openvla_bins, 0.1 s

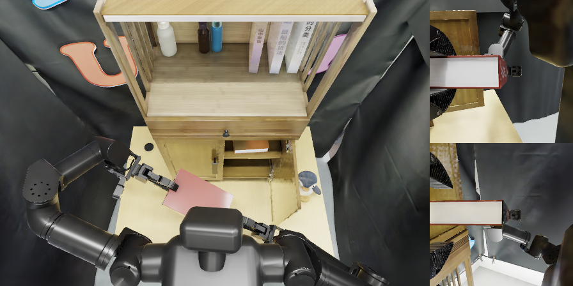R 77 309 1040, -87 -47 -13, 31 -31 -90, 71. L -163 181 1004, 87 47 15, -32 31 89, 38. Camera 1423, -1 -45 -89

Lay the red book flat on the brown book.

128 128 128 128 128 128 173 128 128 128 128 128 128 0
